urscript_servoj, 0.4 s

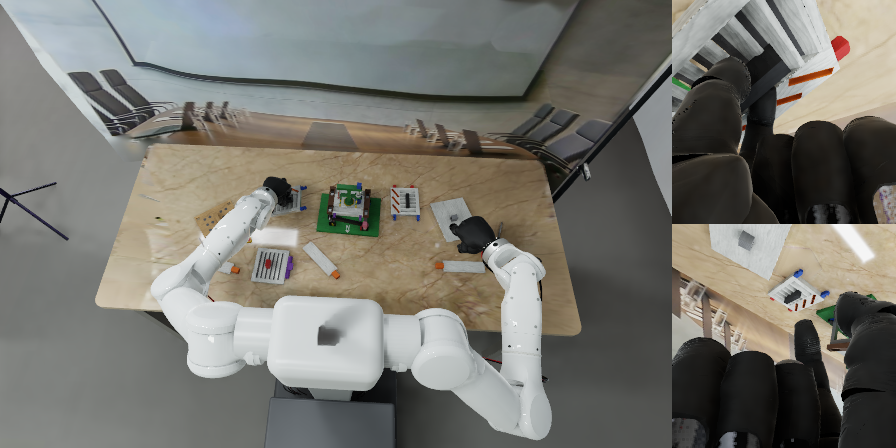R joints -121 -46 124 -114 -50 -41 18, 377 -363 212, 9 45 -89, -97 -16 -18, 24, tips 8 -129 187, 11 -163 188, -3 -130 114, 11 -124 105, 25 -126 96. L joints 52 -50 -37 -79 45 8 -18, 570 189 83, -1 -32 -95, 100 7 -3, 11, tips -7 147 196, -10 154 183, -25 138 99, -4 131 97, 12 130 94. Camera -166 -34 1308, 47 3 -88, 5 -100 -1
servoj([-2.1102, -0.8011, 2.1557, -1.9909, -0.8813, -0.7127, 0.3075]) # right
rq_move(191) # right
set_thumb([0.008, -0.129, 0.187]) # right
set_index([0.011, -0.163, 0.188]) # right
set_middle([-0.003, -0.130, 0.114]) # right
set_ring([0.011, -0.124, 0.105]) # right
set_little([0.025, -0.126, 0.096]) # right
servoj([0.9151, -0.8737, -0.6372, -1.3815, 0.7926, 0.1483, -0.3186]) # left
rq_move(229) # left
set_thumb([-0.007, 0.147, 0.196]) # left
set_index([-0.010, 0.154, 0.183]) # left
set_middle([-0.025, 0.138, 0.099]) # left
set_ring([-0.004, 0.131, 0.097]) # left
set_little([0.012, 0.130, 0.094]) # left

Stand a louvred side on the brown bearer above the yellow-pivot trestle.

rq_move(184) # right
set_thumb([0.009, -0.130, 0.187]) # right
set_little([0.025, -0.127, 0.096]) # right
servoj([0.9806, -0.8738, -0.7604, -1.3783, 0.5718, 0.0117, -0.2064]) # left
rq_move(255) # left
